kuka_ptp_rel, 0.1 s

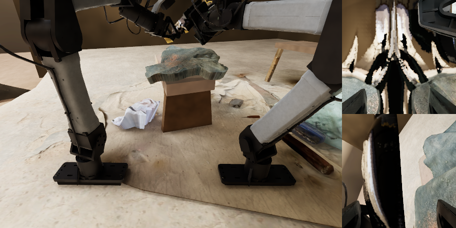R joints 28 61 62 -7 1 55, 336 -62 393, 89 44 -11, 18 -56 -81, 75. L joints -20 84 92 -44 38 22, 337 3 362, 39 -80 -46, -89 -45 4, 59. Camera -406 -11 425, 89 3 -46, 3 -100 -1

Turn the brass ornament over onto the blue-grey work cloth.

R: PTP_REL {A1 0.01, A2 -0.03, A3 -0.06, A4 0.11, A5 0.01, A6 -0.08}
R: GRIP(74.6)
L: GRIP(17.1)
